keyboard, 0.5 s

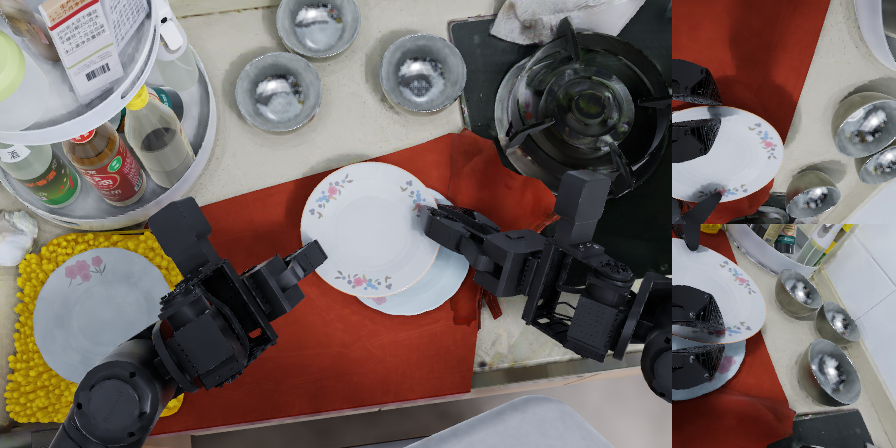R 118 980 290, -58 57 59, 80 55 25, 14. L -32 981 238, 37 77 53, 76 -57 30, 13. Camera 1044, 0 96 27, 100 0 0

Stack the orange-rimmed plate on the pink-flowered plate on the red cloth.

R> d37 f17 s30 i2 e14 j1 x14 L> d31 f15 w7 i2 e14 j1 x13
